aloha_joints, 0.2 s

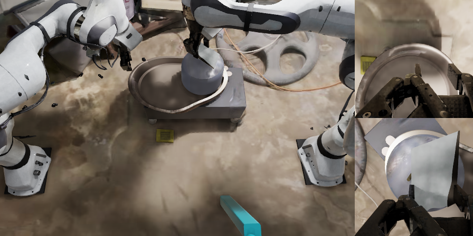R joints 57 18 3 -80 1 88 10, 300 -119 363, -12 -13 -98, -74 67 1, 57. L joints 45 -32 -91 -108 -34 106 50, 303 160 292, 0 0 -100, 100 6 0, 45. Camera -284 -29 1123, 39 1 -92, -3 -100 -2
[0.792, -0.566, -1.581, -1.894, -0.600, 1.848, 0.868, 0.51, 0.997, 0.322, 0.054, -1.390, 0.016, 1.540, 0.178, 0.65]

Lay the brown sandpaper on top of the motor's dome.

[0.792, -0.566, -1.581, -1.894, -0.600, 1.848, 0.868, 0.51, 1.001, 0.345, 0.055, -1.356, 0.008, 1.532, 0.177, 0.20]
